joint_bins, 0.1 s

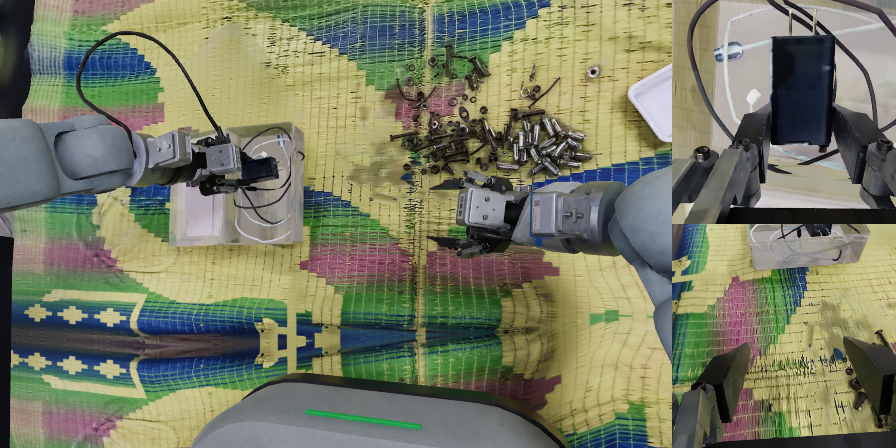R joints -64 47 2 87 7 6 -58, 314 -90 153, 6 82 -57, 100 -8 0, 65. L joints 158 58 -52 -79 -65 0 13, 399 244 63, 4 -24 -97, -99 -13 -1, 37. Camera 284 -198 850, 2 34 -94, 0 -94 -34

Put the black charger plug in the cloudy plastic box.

128 128 128 128 128 128 128 166 129 128 128 129 128 127 128 0
